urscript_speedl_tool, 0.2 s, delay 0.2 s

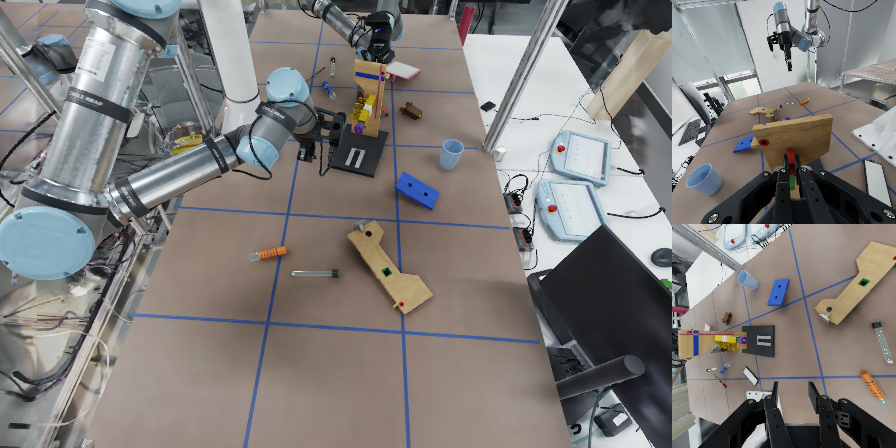R -57 664 728, 12 89 43, -25 45 -86, 49. L 142 727 1200, -20 49 -85, -94 16 31, 11. Camera 1008, 0 82 58, 100 0 0

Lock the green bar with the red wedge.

speedl(in_tool([0.000, 0.000, 0.000, 0.00, 0.00, 0.00]), a=5) # right
rq_move(114) # right
speedl(in_tool([0.002, -0.004, -0.001, 0.00, 0.00, 0.00]), a=5) # left
rq_move(254) # left
